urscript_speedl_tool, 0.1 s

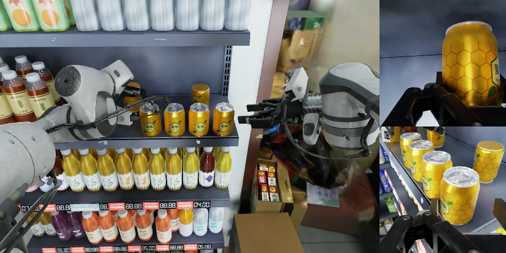R 165 386 626, -82 34 47, 50 0 87, 74. L -204 396 786, 20 50 84, -97 0 23, 67. Camera 474, 0 57 82, 100 0 0

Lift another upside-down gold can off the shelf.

speedl(in_tool([0.028, -0.025, 0.019, -0.02, 0.08, -0.10]), a=5) # right
rq_move(37) # right
speedl(in_tool([-0.021, 0.006, -0.047, 0.06, -0.12, -0.07]), a=5) # left
rq_move(178) # left
